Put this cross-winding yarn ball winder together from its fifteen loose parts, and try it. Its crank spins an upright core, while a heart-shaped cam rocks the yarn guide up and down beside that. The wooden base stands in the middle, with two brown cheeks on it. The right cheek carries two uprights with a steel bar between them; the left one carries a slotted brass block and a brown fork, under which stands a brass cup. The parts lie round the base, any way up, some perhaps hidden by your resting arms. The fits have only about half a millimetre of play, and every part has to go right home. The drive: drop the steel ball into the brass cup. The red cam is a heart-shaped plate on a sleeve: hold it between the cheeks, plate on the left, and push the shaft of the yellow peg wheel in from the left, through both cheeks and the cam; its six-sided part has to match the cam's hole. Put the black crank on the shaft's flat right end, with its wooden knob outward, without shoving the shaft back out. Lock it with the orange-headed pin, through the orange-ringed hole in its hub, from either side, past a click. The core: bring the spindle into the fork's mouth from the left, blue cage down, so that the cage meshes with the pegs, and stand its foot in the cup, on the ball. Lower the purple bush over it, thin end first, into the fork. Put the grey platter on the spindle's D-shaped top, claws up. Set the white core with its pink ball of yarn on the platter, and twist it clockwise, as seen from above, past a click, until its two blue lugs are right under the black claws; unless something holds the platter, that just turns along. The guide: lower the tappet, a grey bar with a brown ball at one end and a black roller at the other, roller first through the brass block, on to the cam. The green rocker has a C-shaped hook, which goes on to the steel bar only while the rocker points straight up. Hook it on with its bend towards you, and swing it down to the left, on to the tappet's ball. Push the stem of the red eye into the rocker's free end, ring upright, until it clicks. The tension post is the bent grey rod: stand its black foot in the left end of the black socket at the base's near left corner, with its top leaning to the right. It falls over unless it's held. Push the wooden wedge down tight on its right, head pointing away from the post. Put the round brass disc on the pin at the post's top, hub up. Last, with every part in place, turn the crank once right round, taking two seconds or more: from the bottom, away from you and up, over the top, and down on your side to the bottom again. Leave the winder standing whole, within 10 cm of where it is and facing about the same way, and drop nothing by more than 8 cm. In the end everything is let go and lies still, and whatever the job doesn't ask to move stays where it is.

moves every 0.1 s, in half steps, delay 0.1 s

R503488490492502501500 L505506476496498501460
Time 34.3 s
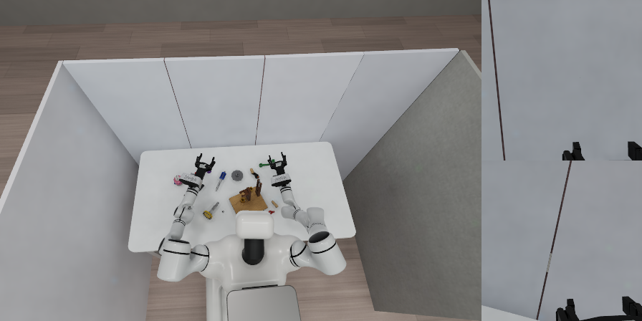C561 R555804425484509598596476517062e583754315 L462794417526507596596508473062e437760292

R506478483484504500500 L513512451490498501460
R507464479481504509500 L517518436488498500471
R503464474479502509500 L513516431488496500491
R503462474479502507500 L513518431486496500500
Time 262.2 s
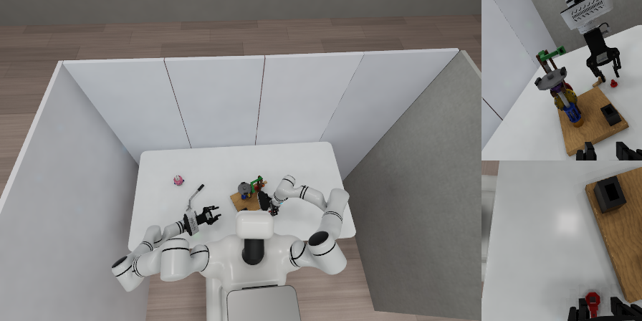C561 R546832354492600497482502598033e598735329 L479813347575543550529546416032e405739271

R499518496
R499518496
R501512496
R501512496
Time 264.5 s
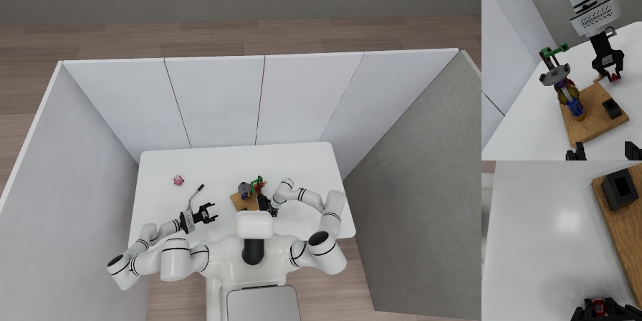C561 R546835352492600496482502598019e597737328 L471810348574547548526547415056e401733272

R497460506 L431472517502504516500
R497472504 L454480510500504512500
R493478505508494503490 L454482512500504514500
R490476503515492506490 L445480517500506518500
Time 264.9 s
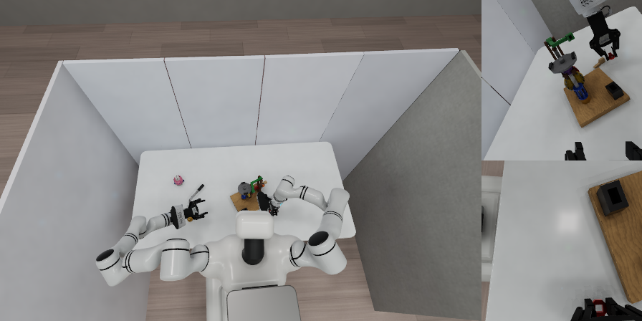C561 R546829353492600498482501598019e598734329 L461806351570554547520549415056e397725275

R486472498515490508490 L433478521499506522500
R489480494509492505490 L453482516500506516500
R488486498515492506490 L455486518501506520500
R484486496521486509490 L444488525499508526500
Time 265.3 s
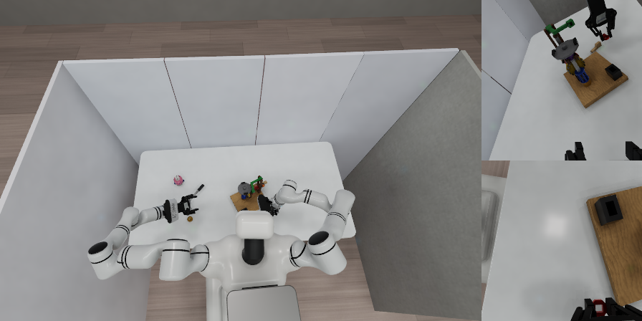C561 R543825353488599509476488596019e604734325 L449802355563564543509550414056e394714280

R483486490519486511490 L444484529501508524500
R481484491523486511490 L445488535500510530500
R477482491528482514490 L442494539499510536500
R472480484528480514490 L445488551503512539500
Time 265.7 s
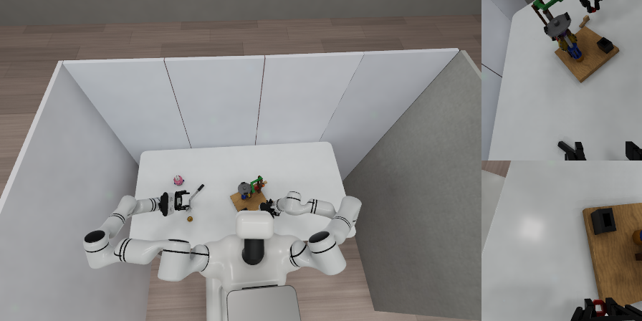C561 R540821353478594526467468589019e610736317 L437801361550577539493549413056e393704289

R474480484528480514490e534510442 L449492548501512540500
R474480484530480516490 L451492550501512540500
R476482483528480514490 L453488552501514538500
R476482481526482514490 L453488550501512538500
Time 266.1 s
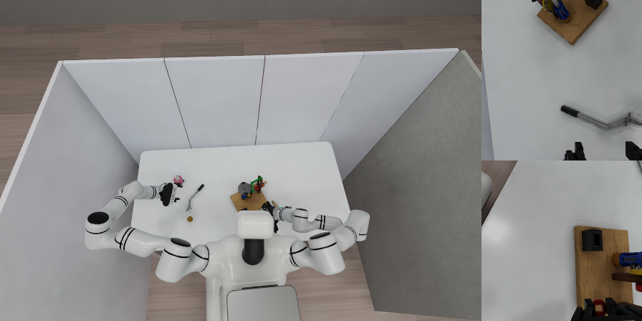C561 R535817352464583543459445572019e616739301 L426801369529589534473542414056e397694300

R476480485528482514490 L451490552501512538500
R478484487528482514490e486540335 L453490552501514538500
R480478501528492518490 L455492550499512538500
R480474511527500522490 L463496550499514536500
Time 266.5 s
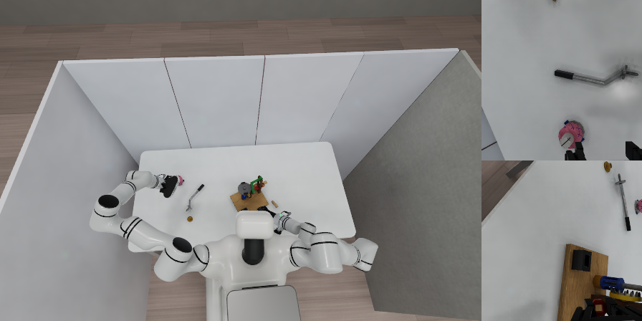C561 R529812349450568553456427552019e615744278 L414800378505595532456531416056e404689312

R474472511527502524490 L469498550499514536500
R472470516527508528490 L483510548499512538500
R469468518527510528490 L499518550499512538500
R471468518525510528490 L528530550497514536500
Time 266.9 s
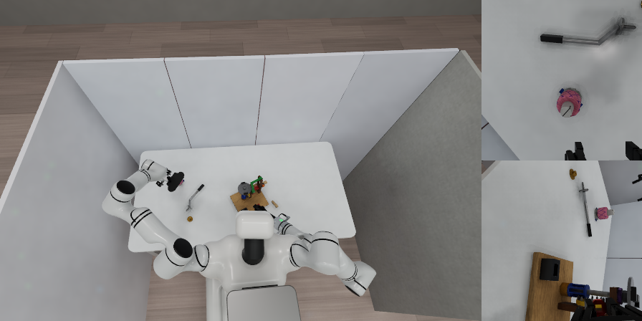C561 R522805351440545566472411536019e607747262 L408802388481593532443516419056e414690324

R471468518527508528490 L540540548497514536500e583552570
R484484512516506516490 L536528529497512520500e553542541
R483486510514506516490 L536528519496506514500
R474474513521504521490e475524519 L527526522500504518500
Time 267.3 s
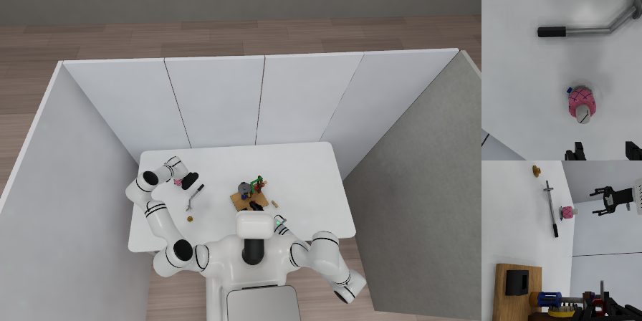C561 R518800354438527574487404524019e600751258 L413807395468589532437505423056e425696334

R479482509516504516490e487518524 L536526517498506512500
R479486507514502514490 L515512506499504506500
R477480509516502516490
R481482509514504514490
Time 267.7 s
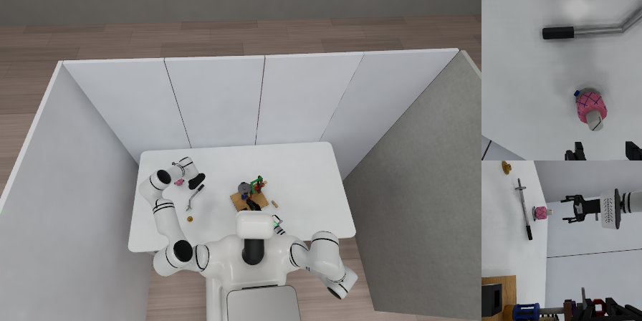C561 R514796356438510578500401512019e595755261 L417810397462587533435500424056e433701338

R485488506511502510490
R491490507507500507490e504510533
R497490510505500507490e511506538
R493488505505498505490
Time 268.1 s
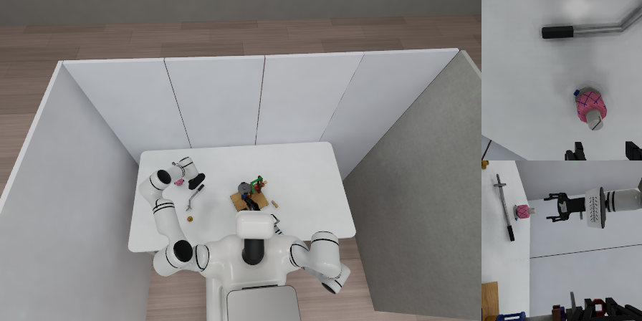C561 R511792358439499579509401505019e592758266 L417810397462586533435500424056e433701338

R497490508505500505490
R499488510505502507490
R501492510505502505490
R501496508e504502519
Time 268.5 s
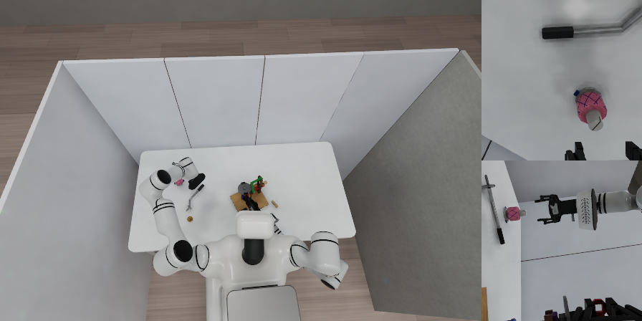C561 R511790359440494579512401502019e592759269 L417810397462586533435500424056e433701338

R501498506e508500515
R496498497
hold
hold
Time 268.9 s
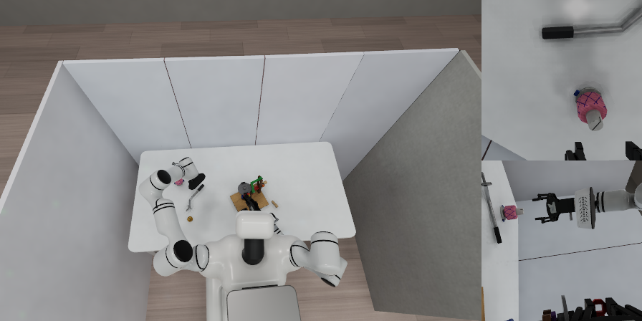C561 R511790360440494580512401501019e593759271 L417810397462586533435500424056e433701338

hold
R506498503498498498490
R510498503494496497490
R511498506
R513500508
R513502508
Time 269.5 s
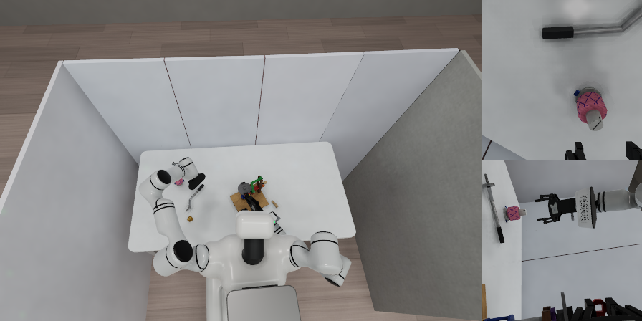C561 R512790360438496579511401504019e596758271 L417810397462586533435500424056e433701338

R511502508
R511502508
R513502508
R513502510
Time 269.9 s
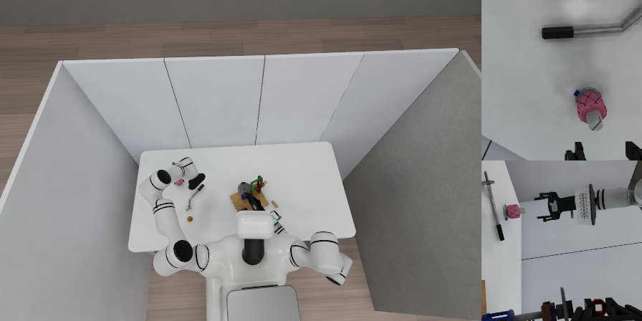C561 R514790361438496578511401504019e597757272 L417810397462586533435500424056e433701338

R513502510
R513502508
R515504508
R511504508
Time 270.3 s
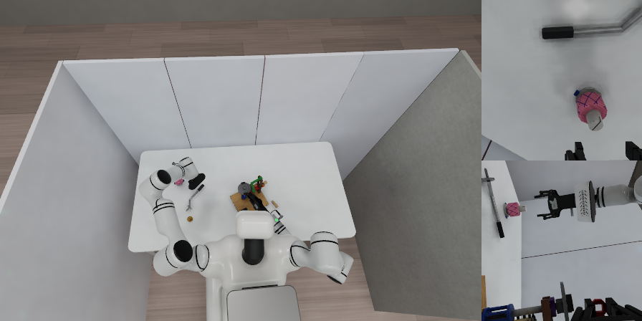C561 R516790362438496578511401504019e598757273 L417810397462586533435500424056e433701338

R507502505
R506502503
R505502505
R503502504
R504502503
R506502503
R504500503
R504500503
R504500503
R504500503
R504500503
R504500503
R504500503500500500514
R504500503500500500514
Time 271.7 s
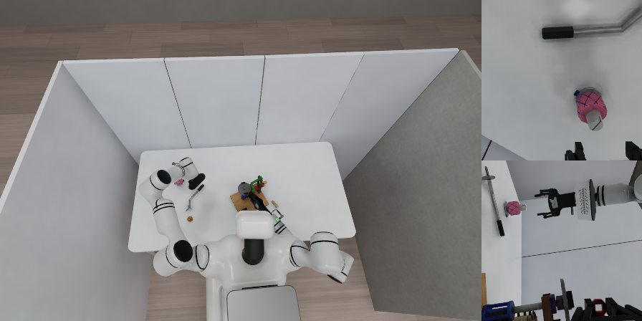C561 R517790363438496578511401504020e598757274 L417810397462586533435500424056e433701338

R502500502500500500511
R489498492
R491498495
R494498497
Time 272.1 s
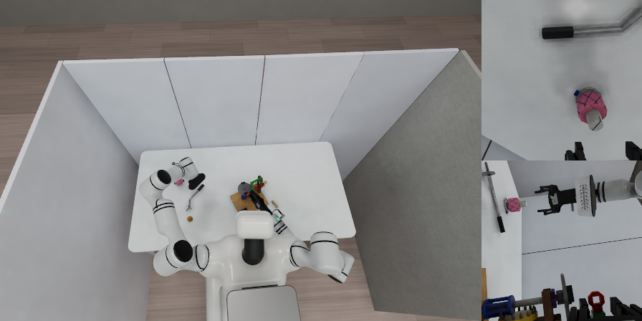C561 R518791364439496579511401504032e598757274 L417810397462586533435500424056e433701338

R496500497
hold
hold
hold
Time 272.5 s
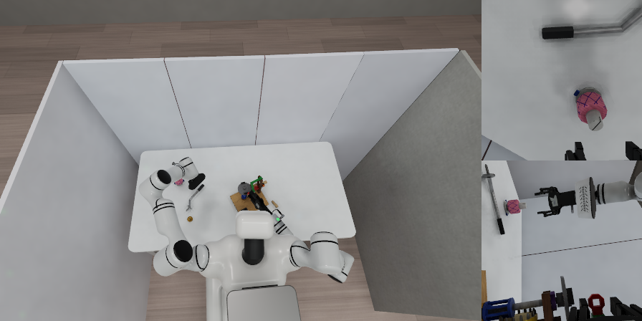C561 R517791363438496579511401504032e598757274 L417810397462586533435500424056e433702338

hold
L509520493
L516540486
L514532486
L499528496
L491530507
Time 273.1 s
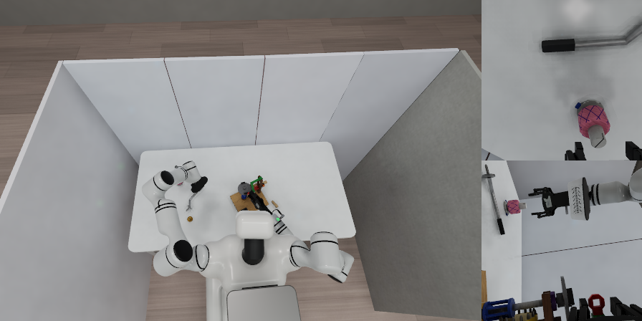C561 R517791363438496579511401504032e598757274 L420816396462586533434500425056e435705338

L492534503
L496522501
L494516501
L491514505
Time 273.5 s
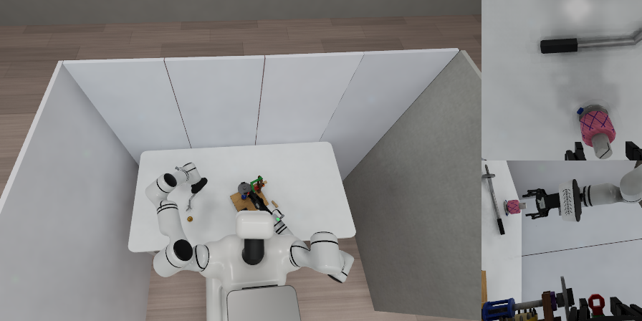C561 R517791363438496578511401504032e598757274 L419821397462586533434500425056e436710338

L492516503
L494514503
L494514503
L493514505
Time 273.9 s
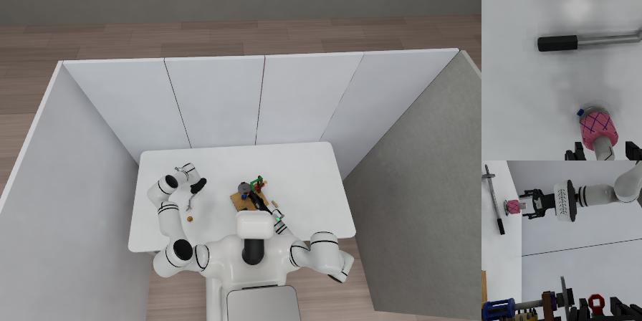C561 R517791363438496578511401504032e598757274 L417824398462586533434500425056e436713338

L494512503
L496506501
hold
L500500500500498498460
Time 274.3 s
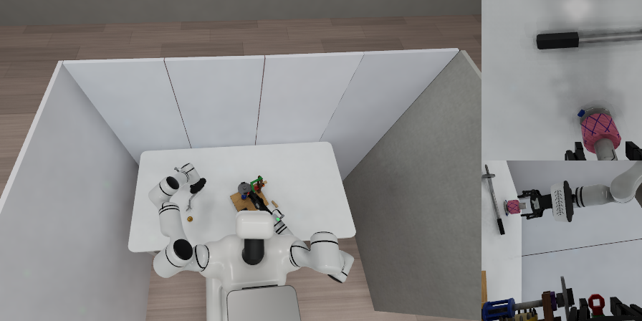C561 R517791363438496578511401504032e598757274 L417825398462586533434500425056e437715337

L500500500500498498460
L496500499500500500460
L496500497500500500476
L498500498500500500478
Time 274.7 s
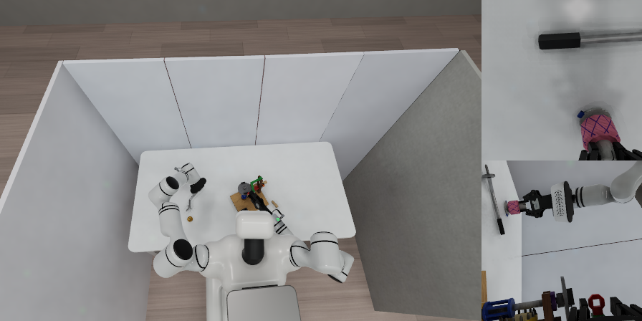C561 R517791363438496578511401504032e598757274 L417825398462587533434500424023e437715337

L498500500500500500478
L500500500500500500478
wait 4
R506500487 L500490500
R514500474 L500480500
R525502467 L500462502
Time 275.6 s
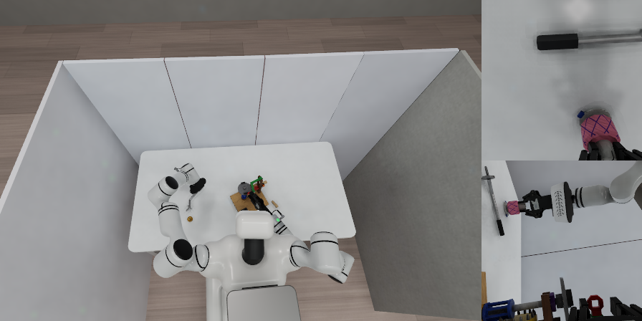C561 R518791362438496578511401504032e599756273 L417825398463587533435500424023e436713337

R529502466 L499452504
R536504473497502496500 L512440502500508500490
R543504480495506491500 L527434496500512498490
R534502488497506494500 L523450497500510498490
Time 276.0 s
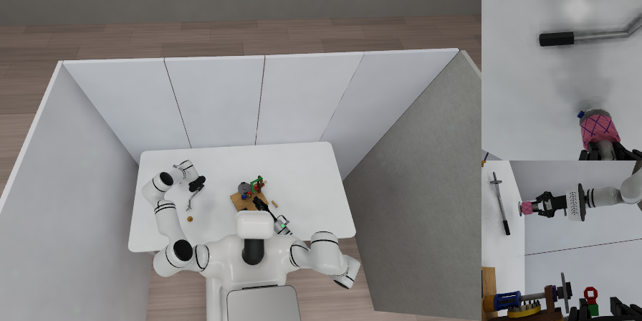C561 R525791355439499579508400505032e603753268 L419814397465587534432501427023e433703337

R529502512495508489500 L527456494500516498490
R530502530492512483500 L542452488501522496490
R530498534492514485500 L548450486501524496490
R529500536492514485500 L548448486501524496490
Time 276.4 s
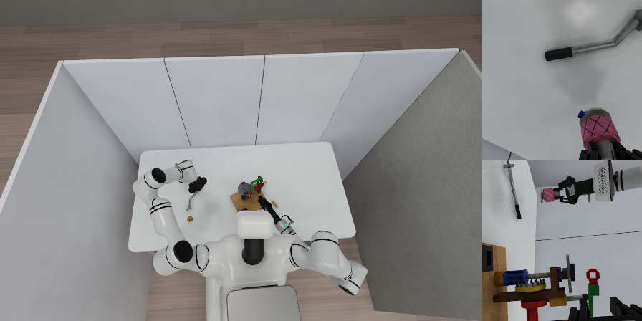C561 R529792358444507583501400509032e605750263 L425806394470588537424502435023e430694336

R533502539490514483500 L552446487501524496490e477456479
R533500541490514483500 L554446487501524496490e477460479
R521496527495508489500 L529468492501514496490
R521504527493508491500 L529468492500514498490
